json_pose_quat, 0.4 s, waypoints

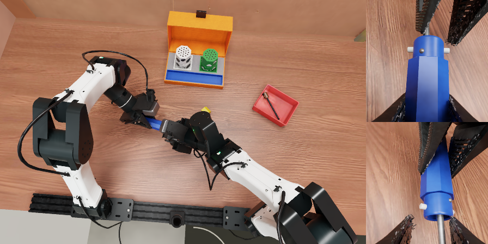R 259 46 102, 34 75 -57, 94 -23 26, 34. L 286 114 94, -35 -63 -69, -94 24 26, 32. Camera 56 -8 814, 32 2 -95, 7 -100 1
{"right": {"position": [0.259, 0.046, 0.102], "rotation": [0.184, -0.659, -0.593, -0.425], "gripper": 0.034}, "left": {"position": [0.286, 0.114, 0.094], "rotation": [0.371, 0.603, -0.694, 0.135], "gripper": 0.032}}

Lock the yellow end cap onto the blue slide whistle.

{"right": {"position": [0.259, -0.040, 0.103], "rotation": [0.186, -0.724, -0.521, -0.413], "gripper": 0.067}, "left": {"position": [0.285, 0.116, 0.093], "rotation": [0.370, 0.606, -0.692, 0.135], "gripper": 0.000}}
